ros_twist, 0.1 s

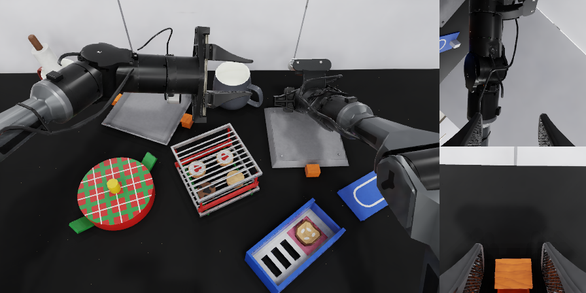R 571 -222 21, 74 3 -67, 4 -100 0, 44. L 414 -71 235, 20 -95 -23, 68 -4 74, 44. Camera 16 -37 628, 56 0 -83, 1 -100 0

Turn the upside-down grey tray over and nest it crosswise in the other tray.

right_twist: {linear: {x: 0.000, y: 0.000, z: 0.000}, angular: {x: 0.00, y: 0.00, z: 0.00}}
right_gripper: {position: 0.041}
left_twist: {linear: {x: 0.000, y: 0.000, z: 0.000}, angular: {x: 0.00, y: 0.00, z: 0.00}}
left_gripper: {position: 0.044}
